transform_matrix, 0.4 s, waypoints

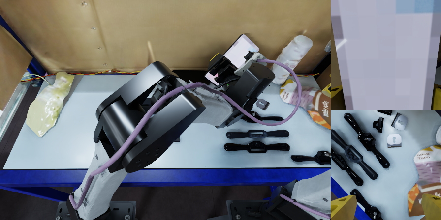R 284 -380 208, 22 29 -93, 76 -65 -2, 69. L 411 -158 144, 98 -8 -20, -18 -81 -56, 79. Camera -20 46 562, 54 -1 -84, -1 -100 0
right matrix: 0.615 0.756 0.224 0.284 0.701 -0.654 0.285 -0.380 0.362 -0.019 -0.932 0.208; gripper: 0.069
left matrix: 0.115 -0.184 0.976 0.411 -0.583 -0.808 -0.084 -0.158 0.804 -0.560 -0.200 0.144; gripper: 0.079

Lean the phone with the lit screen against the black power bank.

right matrix: 0.569 0.794 0.211 0.285 0.723 -0.606 0.332 -0.354 0.392 -0.036 -0.919 0.208; gripper: 0.043
left matrix: 0.021 -0.196 0.980 0.384 -0.731 -0.672 -0.119 -0.104 0.682 -0.715 -0.157 0.189; gripper: 0.064
